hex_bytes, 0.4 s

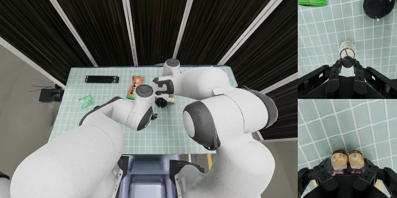R 126 853 425, 0 100 -1, 96 0 -28, 85. L -18 744 174, -1 99 -10, 99 -1 -16, 27. Camera 876, 0 93 38, 100 0 0

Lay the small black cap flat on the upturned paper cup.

8078057FE80080080000A8038017F8800800800CEC
